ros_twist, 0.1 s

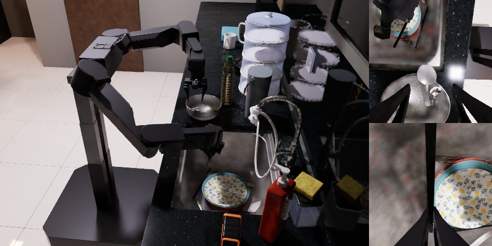R 513 -178 -61, -3 23 -97, 94 -32 -11, 6. L 425 -28 154, 0 -23 -97, -100 -3 1, 60. Camera 520 -1363 932, -9 82 -56, 99 11 0

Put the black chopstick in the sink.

right_twist: {linear: {x: -0.024, y: 0.010, z: -0.249}, angular: {x: -0.57, y: 0.15, z: -0.09}}
right_gripper: {position: 0.000}
left_twist: {linear: {x: 0.003, y: 0.009, z: -0.015}, angular: {x: 0.20, y: 0.01, z: 0.01}}
left_gripper: {position: 0.060}
